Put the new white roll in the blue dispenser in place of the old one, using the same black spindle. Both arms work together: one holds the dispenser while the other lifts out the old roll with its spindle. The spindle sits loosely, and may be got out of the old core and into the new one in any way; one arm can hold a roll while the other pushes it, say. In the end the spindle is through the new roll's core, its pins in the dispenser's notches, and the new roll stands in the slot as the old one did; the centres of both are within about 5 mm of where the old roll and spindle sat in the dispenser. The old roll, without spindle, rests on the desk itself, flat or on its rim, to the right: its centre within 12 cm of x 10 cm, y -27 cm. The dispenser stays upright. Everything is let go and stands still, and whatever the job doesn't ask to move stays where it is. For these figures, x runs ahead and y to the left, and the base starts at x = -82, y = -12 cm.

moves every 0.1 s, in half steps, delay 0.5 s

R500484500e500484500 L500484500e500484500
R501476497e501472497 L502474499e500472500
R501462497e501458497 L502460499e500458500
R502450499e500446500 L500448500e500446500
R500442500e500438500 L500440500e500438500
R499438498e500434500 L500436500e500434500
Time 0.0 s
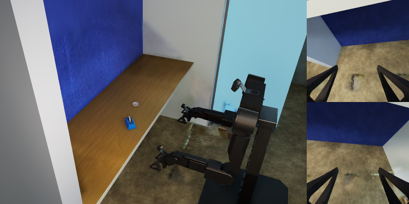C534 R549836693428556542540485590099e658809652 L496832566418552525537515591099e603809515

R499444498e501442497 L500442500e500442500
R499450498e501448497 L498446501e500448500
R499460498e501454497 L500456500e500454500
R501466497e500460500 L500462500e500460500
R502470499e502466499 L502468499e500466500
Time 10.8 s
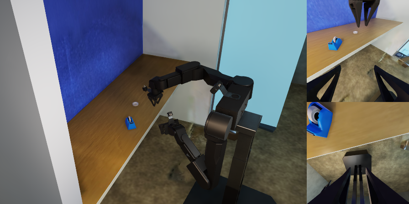C534 R500770641503600498562500579036e565708666 L515780601458537583589501545084e568803503

B510519493
B510518493
B510518493
B510518493
B510518493
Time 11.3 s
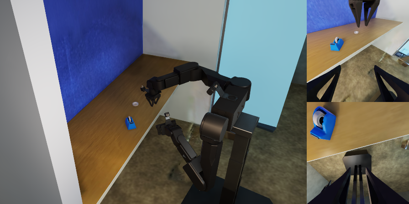C534 R496770639503600498563500578036e562708664 L510780600459537583590501544084e562803500

B510519493
B510519493
B510519493
B510519493
B510519493
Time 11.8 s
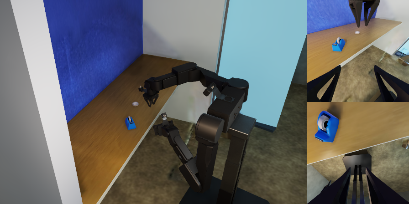C534 R493770638503600498564500577036e558708662 L506780599461537584591501542084e556803498

B510519493
B510519493
B510519493
B510518493
B510518493
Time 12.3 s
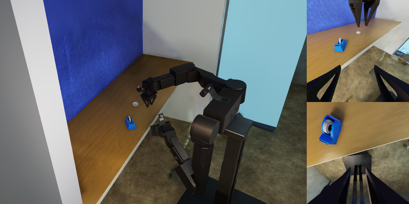C534 R489770637503600498566500575036e555708659 L502780597462537585591501540084e550803496

B510518494
B510518493
B510519493
B510519493
B510519493
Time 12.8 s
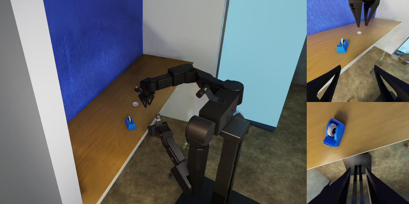C534 R486770636503600498567500574036e552708657 L497780596464537585592501539084e543803494

B510519493
B510519493
B510519493
B510519493
B510519493
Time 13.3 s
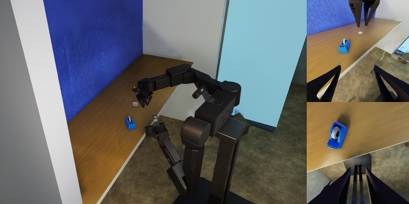C534 R482770636503600498568500573036e549708655 L493780595465537586593501537084e537803492

B510518493
B510518493
B510518493
B510519493
B510519493
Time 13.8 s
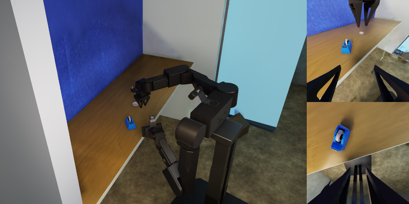C534 R478770635503600498570500572036e545708653 L488780594467537587593501536084e531803490

B510519493
B509519493
B509519493
B509519493
B510519493
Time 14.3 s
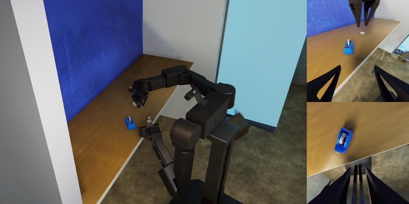C534 R474770634503600498571500571036e542708651 L484780593468537587594501534084e525803489

B510519493
B510518493
B510518493
B510518493
B510519493
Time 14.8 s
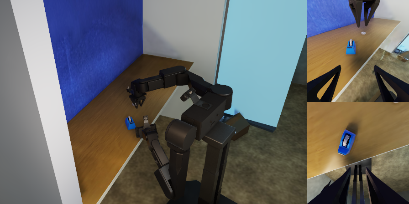C534 R471770633503600497572500569036e539708650 L480780592470537588595501532084e519803487

B510519493
B510519494
B510519493
B509519493
B509519493
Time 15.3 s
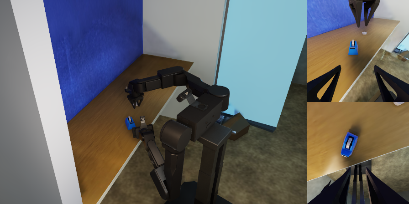C534 R467770633503600497573500568036e535708648 L475780592471537588595501530084e512803486

B509518493
B510518493
B510518493
B510519493
B510519493
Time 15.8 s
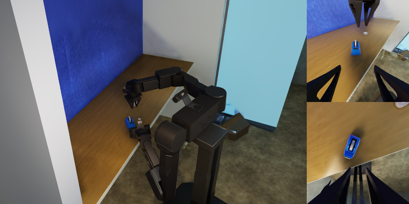C534 R463770632503600497574500567036e532708646 L471780591473537589596501529084e506803484

B510519493
B510519493
B510519493
B507514495
B505510497
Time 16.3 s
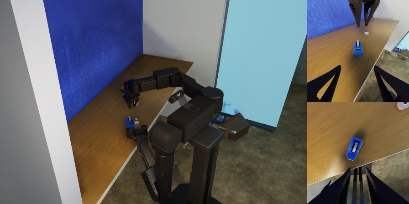C534 R460770632503600497576500565036e528708644 L466780590475537589596501527084e500803483

B502506499
hold
hold
hold
hold
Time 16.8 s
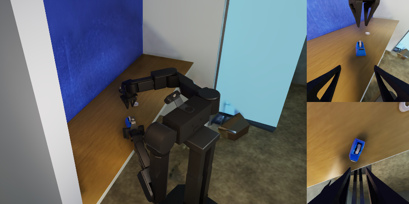C534 R456770631503600497577500564036e525708643 L462780590476537590597501526084e494803482

R497516506496514498500 L499514523500496500500
R495532512494528497500 L500530545
R492546510490532495500 L508548566497498494500
R494558500486532494500e477528486 L506554567496496493500
R496538498490520495500e485508489 L506538543497498494500
R497526511499516496500 L508534536496498496500e485496519
R497530508496520496500 L504532537e478496517
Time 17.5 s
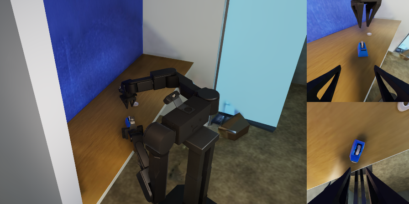C534 R455771634502600497583500556036e524709642 L461781592473535590596502528084e494803484

R496534501492520497500 L508536541
R499530493492512497500 L500532521
R502516493496504498500e493494495 L503530519494498497500
R499506493e494484497 L503522521
R498496504 L507520526e481496515
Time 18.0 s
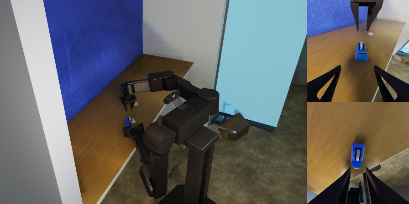C534 R454779636504600491593500538036e521713640 L462787604471535589595499531084e495803491

R494490503 L506518522499498499500e474494510
R497496500 L506518519
R499498496 L502526511
L501526513
R497498497 L502518514
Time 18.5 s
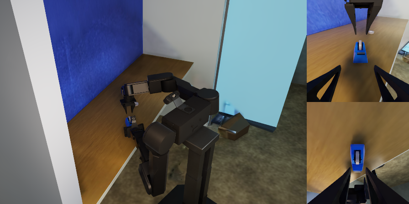C534 R455783635505599487595500533036e519715639 L461792608469536588594499533084e493803495

L501514510e484496503
L503510506e486496502
L506510503
L499514499
L499514499
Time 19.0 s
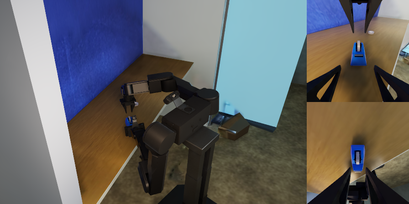C534 R454783635505599488594500533036e519714639 L461794612469536588594500533084e490802497

L499514499
L501510499
L501506499
hold
hold
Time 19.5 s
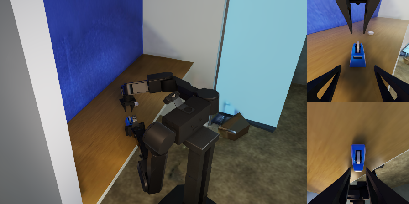C534 R454783635505599488594500533036e519714639 L462794613469536588594500533084e489802497

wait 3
L498506510
L495512521
L496508520
L495500521
L497496524e476492519
L497498527e472490520
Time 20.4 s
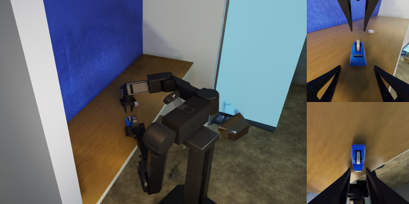C534 R454783635505599488594500533036e519714639 L462796613469537588594500533084e488802498

L502492520
L492500510
L494502511
L492502515
L495498518e477490513
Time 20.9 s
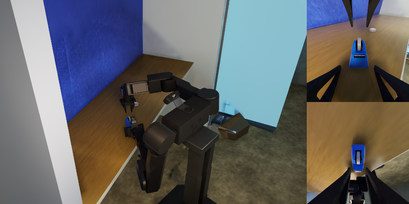C534 R454783635505599488594500533036e519714639 L461799617470537588594499533084e486801500

L498496515e475490511
L498494510500504503495
L497496503500500500495
L497494503500500503492
L498492504501500501492
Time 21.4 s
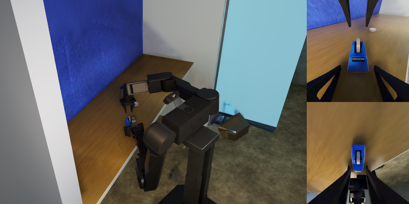C534 R454783635505599488594500533036e519714639 L460801619469538587594498534084e483800502

L498492504501500501492
L498492504501500501492
L500494503501500501492
L499496501500500500492
L501496501500500500492
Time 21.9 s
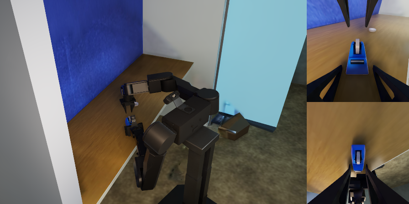C534 R454783635505599488594500533036e519714639 L460801620470538588595499533073e481800503

L500496500500500500492
L501498501500500500492
L500498500500500500492
L500498500500500500495
L500498500500500500495
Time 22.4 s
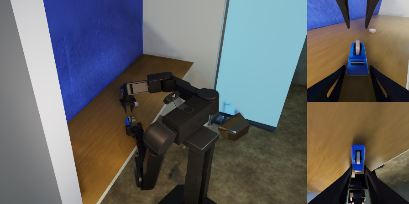C534 R454783635505599488594500533036e519714639 L459800620470537588595499533058e480800503

L500498500500500500506
hold
hold
hold
R501506499
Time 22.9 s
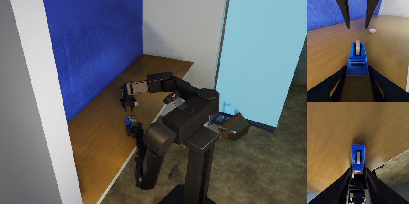C534 R454783635505599488594500533036e519714639 L459800620470537588595500533054e480800503

R501514499
R502522496
R503526494
R505532493
R506534492
R503524492
R503522492
R502522493
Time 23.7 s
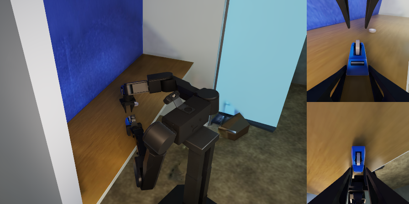C534 R454784636504599489594500533036e519714639 L459800620470537588595500533054e480800503

R503524492496502498500
R503526492
R502526490
R501524489
R499520487
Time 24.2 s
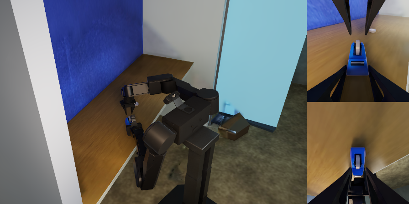C534 R454787636504599489594500533036e519717639 L459800620470537588595500533054e480800503

R498514489
R498510489
R499510487
R499510487
R499512487
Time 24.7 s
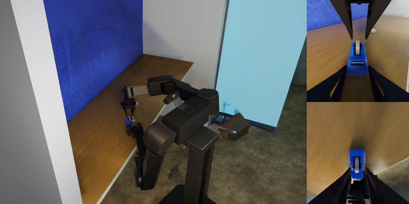C534 R455790636504599488595500532036e519719639 L459800620470537588595500533054e480800503

R499510487
R499504493
hold
hold
hold
R500498500500500500464 L501498501500500500490
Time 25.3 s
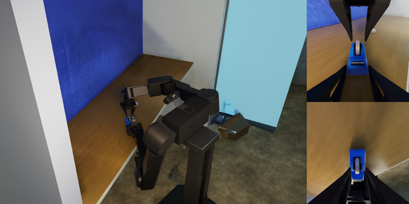C534 R455792635505599487595500532036e519720638 L459800620470537588595500533054e480800503

R500498500500500500464
R500498500500500500479
R500498500500500500491
R500498500500500500491
R500498500500500500491
R500496500
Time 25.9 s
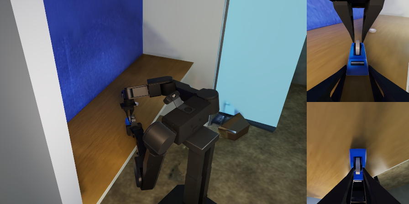C534 R454792635505599487595500532010e519721638 L459800620470537588595500533054e480800503

R500492500
R500488500
R500484503
R501484501
R500480503 Le485494498
R500474506 Le482494498
R500470506
R500470506
R503470506
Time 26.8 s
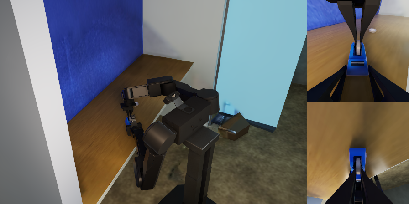C534 R455792634505599487595499532010e519720638 L459800620470537588595500533054e480799503

R504470507
R502470509
R505462512 L499498499500500500526
R505456512 L499498499500500500526
R502450511506496503491 L508488474500500500518
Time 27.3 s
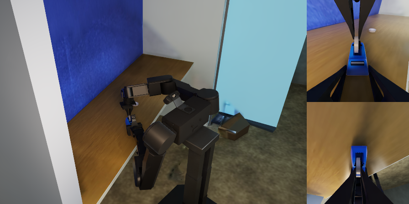C534 R454788634505599487595500532010e519718638 L460800621470538588595500533054e479799503

R501450513507490505491 L518480449e498504453
R501458507511480506491 L513466443506504500460e490500441
R498464507515474508491 L508466449507510499460
R497466503517468509491 L480454466510512502474
R497466503517468509491 L463446477513512502494
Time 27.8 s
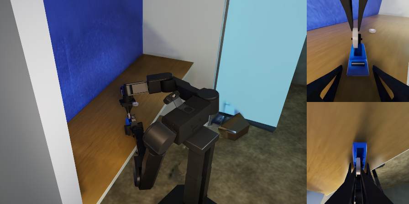C534 R453781633504599487594500534010e519713638 L459800620470538587594500533078e477799501

R497466503517468509491 L444442483512512505500
R496466504517468509491 L440430490515512505500
R498468504517468509491e517460507 L441430489515512505500
R498468504515468511491 L445438487512512505500
R500470503512470513491 L443442487511512506500
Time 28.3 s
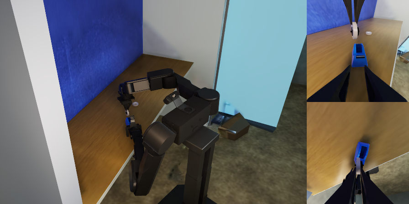C534 R451774631499600497583502556010e520707639 L458792610478534592597498524036e470797492

R500474506512472516491 L441444489512512505500
R500480503508472517491 L445458496511510503500
R497478503506470519491 L453470505507510502500
R497476500505472520491 L473480521506514500500
R499480501503476519491 L481484530506512500500
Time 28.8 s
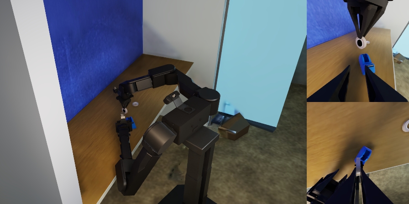C534 R447768629487599508562502579010e523701641 L447776609492521597600498509036e457790488

R504486502502484511491 L486496523503506497500
R504490504502488509491 L498502521502506496500
R503492503502486509491 L505504520501508499500
R505494506501490507491 L503498524501508499500
R505496509501492507491 L504496523503506497500
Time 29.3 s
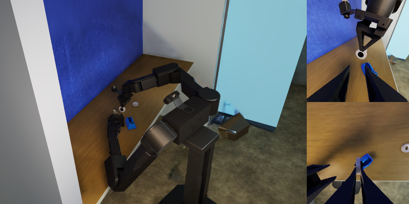C534 R444764627468595507537506593010e529701644 L439765611504510599600501495036e447783489

R505496506500492506491 L506498522503506497500
R508500506 L508504515
R505498506501492507491e521516511 L504504510
R500494503502482514491e528520516 L505504506
R506498500499484511491 L505504506
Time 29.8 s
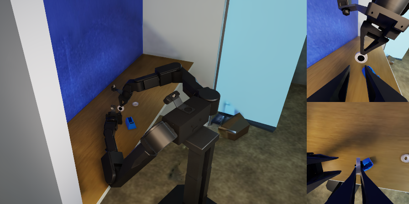C534 R442762626460592505526506596010e532701646 L438763615510507599599501490036e444780493

R509500510501494504491 L505504506
R507500507 L505504506
R507500507 L504504504
R507500507 L504502502
R507500507
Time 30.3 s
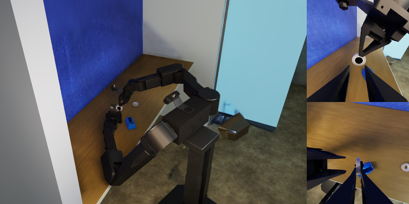C534 R441761625453588501513506599010e535703648 L438763616511507599599502488036e443779494

R508500509
R507500507
R504500504
hold
hold
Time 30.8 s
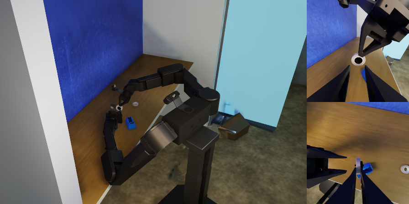C534 R441761625452588500512506599010e536704648 L439764617512507599599501488036e443779495

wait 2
L504500507
L505502514
L505504520
L502504520
L498498518
L498494518
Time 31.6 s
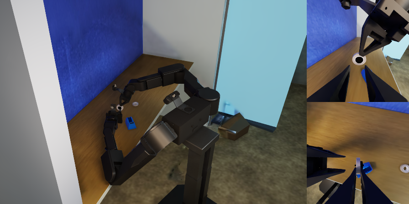C534 R442761626453588500512506599010e537704648 L439764617512507599599500488036e444780495

L498494515
L498496515
L498496515
L495496515
L495494510
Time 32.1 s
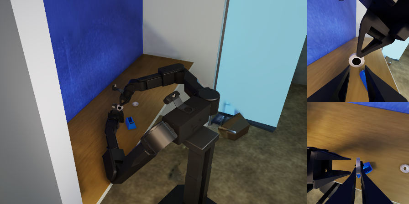C534 R442761626453588500512506599010e537704648 L441765621513507599599499487036e445780499

L494494505
L494494503
L494494503
L494494503
L496494501
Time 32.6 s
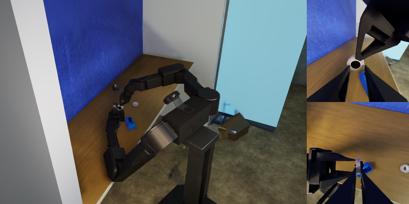C534 R442761626453588501512506599010e537704648 L442766623513507599599499487036e445780501

L496496501
hold
hold
hold
hold
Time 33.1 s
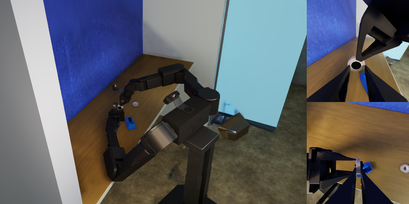C534 R442761626453588501512506599010e537704648 L442765624513507599599500487036e445780501

L499498499500500500495
L499498499500500500495
L499498499500500500490
L499498499500500500490
L499498499500500500490
L499498499500500500490
L499498499500500500490
